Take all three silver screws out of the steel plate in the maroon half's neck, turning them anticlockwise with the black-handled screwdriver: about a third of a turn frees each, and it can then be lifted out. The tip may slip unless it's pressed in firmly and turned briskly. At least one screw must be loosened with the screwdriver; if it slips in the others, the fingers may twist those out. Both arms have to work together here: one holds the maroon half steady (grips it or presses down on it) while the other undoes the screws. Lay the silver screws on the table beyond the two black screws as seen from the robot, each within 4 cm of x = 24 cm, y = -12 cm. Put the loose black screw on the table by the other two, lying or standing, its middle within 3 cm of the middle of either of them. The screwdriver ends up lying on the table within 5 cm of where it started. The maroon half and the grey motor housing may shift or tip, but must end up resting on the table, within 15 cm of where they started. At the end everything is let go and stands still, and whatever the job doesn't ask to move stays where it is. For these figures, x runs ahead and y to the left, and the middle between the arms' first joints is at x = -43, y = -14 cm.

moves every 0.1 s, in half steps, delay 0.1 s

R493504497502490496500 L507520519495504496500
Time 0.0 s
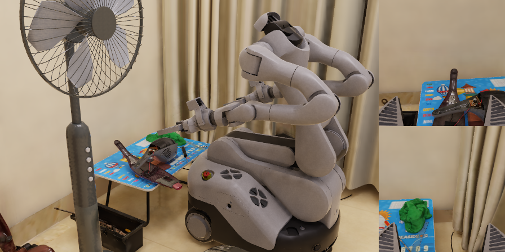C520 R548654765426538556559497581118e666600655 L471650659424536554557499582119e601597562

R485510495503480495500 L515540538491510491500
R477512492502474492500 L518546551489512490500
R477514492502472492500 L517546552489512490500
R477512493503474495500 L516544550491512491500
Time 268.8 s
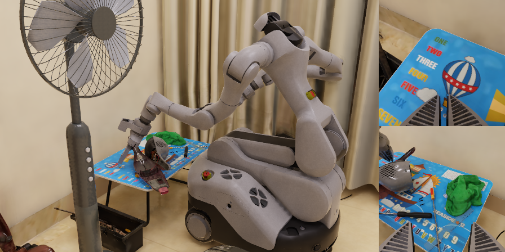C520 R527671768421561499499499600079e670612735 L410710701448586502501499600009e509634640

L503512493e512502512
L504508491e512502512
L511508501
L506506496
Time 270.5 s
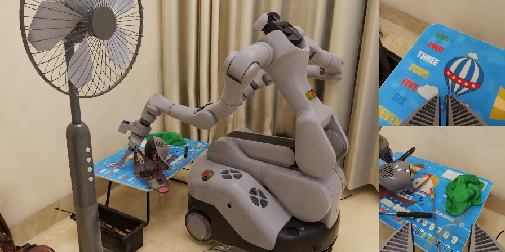C520 R527671769421561500499499600079e670612735 L411713701449586501501499600009e511635641

L499508497
L498508499e510500511
L498506499e511500514
L505504509
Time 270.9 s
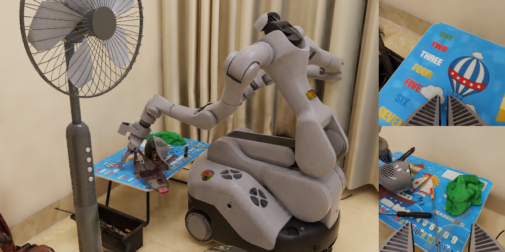C520 R527671769421561500499499600079e670612735 L410714699449586500501500600009e511635641

L502502505
hold
L500502500
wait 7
L499502502
hold
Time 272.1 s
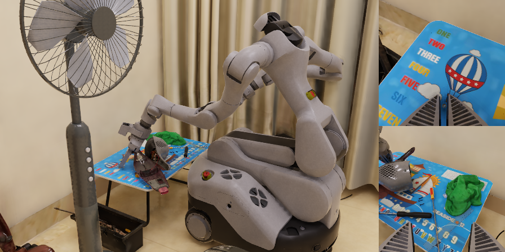C520 R527671769421561500499499600079e670612735 L411715700449586501501499600009e512635642

L498500499
L497500501
hold
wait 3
L500500500500500500495
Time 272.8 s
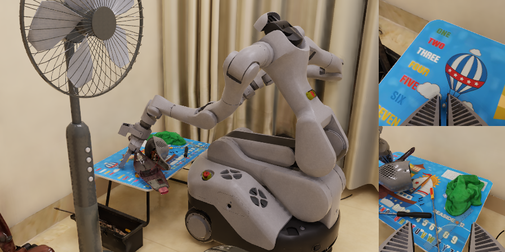C520 R527671769421561500499499600079e670612735 L411716700449586501501499600009e512635642

L500500500500500500495
L500500500500500500495
hold
hold
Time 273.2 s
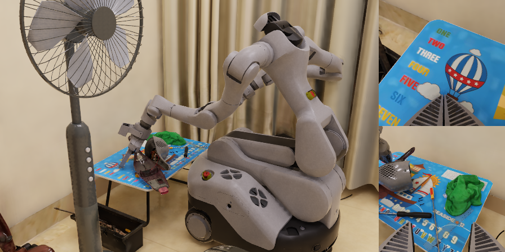C520 R527671769421561500499499600079e670612735 L411715700449586501501499600000e512635642

hold
L500500500500500500507
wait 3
L500496500
L500492500
L500486500
L502484501
L504484506
L504488511
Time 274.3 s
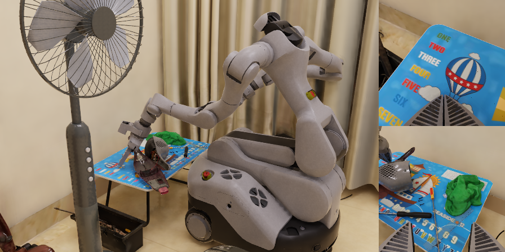C520 R527671769421561500499499600079e670612735 L410713700448586501501500600000e512635643

L503490517
L504494515
L505496513
L504496511e505494518
